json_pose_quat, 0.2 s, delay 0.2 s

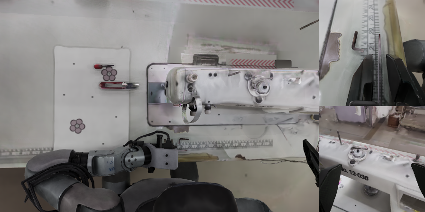R 170 -272 308, 87 40 -28, 41 -91 -3, 82. L 86 -46 9, 2 -83 -56, -100 -2 0, 16. Camera 207 118 752, 1 -15 -99, 5 -99 15
{"right": {"position": [0.170, -0.272, 0.308], "rotation": [0.138, -0.784, -0.162, -0.583], "gripper": 0.082}, "left": {"position": [0.086, -0.046, 0.009], "rotation": [0.328, 0.630, -0.619, 0.335], "gripper": 0.016}}

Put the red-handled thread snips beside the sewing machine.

{"left": {"position": [0.087, 0.012, 0.052], "rotation": [0.384, 0.597, -0.591, 0.383], "gripper": 0.029}}
